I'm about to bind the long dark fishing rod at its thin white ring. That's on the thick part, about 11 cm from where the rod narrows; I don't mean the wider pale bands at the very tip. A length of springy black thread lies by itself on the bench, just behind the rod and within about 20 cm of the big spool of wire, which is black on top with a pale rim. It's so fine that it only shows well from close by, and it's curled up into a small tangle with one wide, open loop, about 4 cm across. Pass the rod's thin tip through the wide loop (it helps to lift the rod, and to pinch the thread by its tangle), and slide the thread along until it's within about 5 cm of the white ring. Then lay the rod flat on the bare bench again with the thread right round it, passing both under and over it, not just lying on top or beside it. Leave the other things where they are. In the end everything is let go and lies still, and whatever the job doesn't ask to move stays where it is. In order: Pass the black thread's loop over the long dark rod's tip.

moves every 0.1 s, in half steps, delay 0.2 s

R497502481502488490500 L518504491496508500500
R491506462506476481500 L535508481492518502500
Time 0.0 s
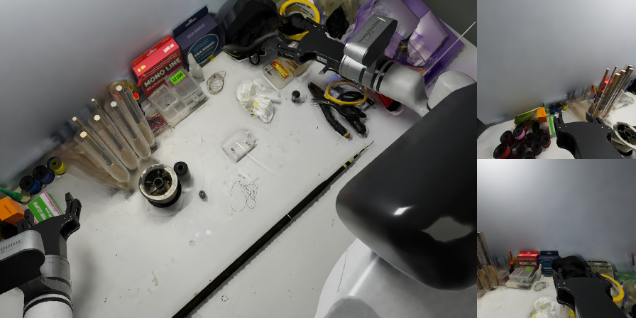C572 R521677377425527561564503577063e618636289 L418674288465557574591502541063e496637206

R494506460511470474500e577458602 L543510475489522501500
R497506461509472475500 L542510473491520500500e488482452
R497504461506472477500 L541508476491520500500e487480450
R495506462507472476500e524434626 L539510472489520501500
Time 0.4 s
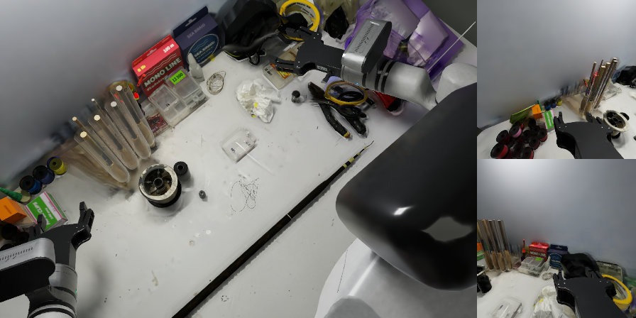C572 R519678369420535549550493586063e629629304 L425675284473561575595505530063e495635202

R494504463510472476500 L540508474490522503500
R494502463512470476500 L543510475489522501500
R493504461507472476500 L543510475489522501500
R492502464508472477500 L543508475489522501500
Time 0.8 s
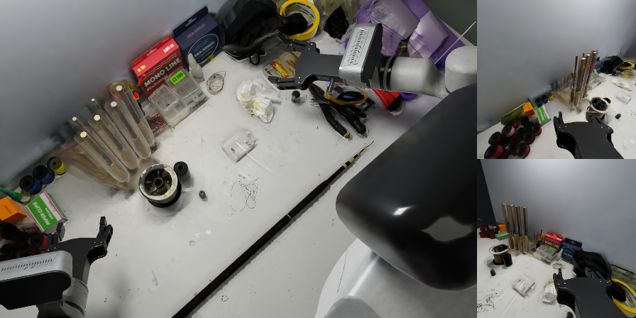C572 R518679361419545536532483593063e634619325 L432677280482565574598508517063e493633195

R492502464508472477500 L542510473489520501500
R490502460508472477500 L543510475489522501500
R488500461508472477500 L545510474489522501500
R490502460508472477500 L543508475489520501500
